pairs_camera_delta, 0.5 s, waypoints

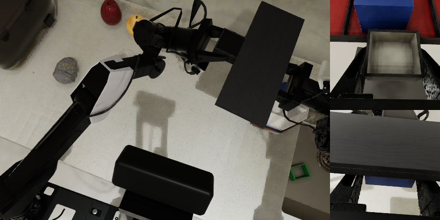R 225 -80 528, -89 -43 11, 45 -85 29, 58. L 141 -141 520, 83 26 -49, 44 -84 30, 58. Camera 781, 1 -28 -96

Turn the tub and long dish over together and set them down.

R: position x=-18 y=+9 z=+10 rotation rx=-12.5 ry=-8.5 rz=+6.6 grip=-14 | L: position x=-9 y=-3 z=+12 rotation rx=-12.8 ry=-8.7 rz=+7.3 grip=-14
